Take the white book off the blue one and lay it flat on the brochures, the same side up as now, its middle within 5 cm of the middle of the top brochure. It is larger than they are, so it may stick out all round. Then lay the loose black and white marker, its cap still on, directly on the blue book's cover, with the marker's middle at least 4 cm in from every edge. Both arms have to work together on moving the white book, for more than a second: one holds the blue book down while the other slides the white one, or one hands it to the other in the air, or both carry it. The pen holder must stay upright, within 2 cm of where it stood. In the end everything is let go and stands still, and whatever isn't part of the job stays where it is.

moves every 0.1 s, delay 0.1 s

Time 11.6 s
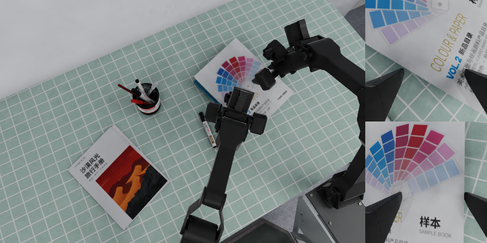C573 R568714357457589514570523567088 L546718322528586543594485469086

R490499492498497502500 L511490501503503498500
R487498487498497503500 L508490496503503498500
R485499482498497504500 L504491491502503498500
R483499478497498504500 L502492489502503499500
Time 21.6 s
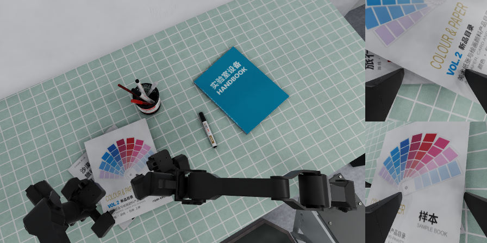C573 R472714275442575531578541547088 L436719251532593518572488432086

R480493487499500504500 L494504502501504497500
R481494487499499505500 L495504502501504497500
R481494488499499505500 L495504502501504498500
R481493488499500504500 L495503502501504498500
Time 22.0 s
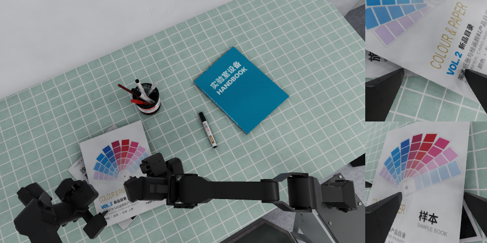C573 R467716273442575532579542545088 L431721250533593517570489430086

R485492490499500504500 L499502503501503497500
R487493490499499504500 L502504503501503497500
R487496490499499504500 L501506503501503497500
R488494490499499504500 L503505503501503497500
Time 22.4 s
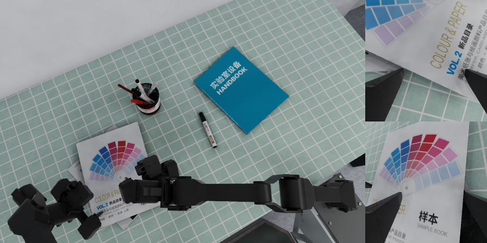C573 R463718272442574534579542544088 L427723249533593517569488428086

R490495491499498504500 L505504504501502497500
R491497491499498504500 L507505504501502498500
R491495491499498504500 L507504504501502498500
R493493491499498504500 L508503503501501497500
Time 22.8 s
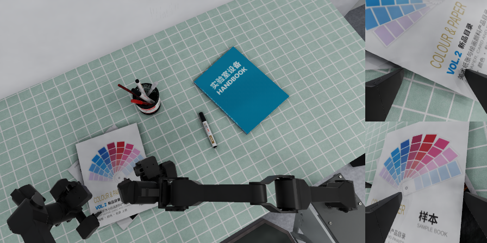C573 R462721272442574534580542544088 L425725249533593517568489428086

R493492491499498504500 L509502504500501497500
R495494491499498503500 L509502503499500497500
R496493493499499503500 L506502503499499497500
R496494494 L506501503500498497500
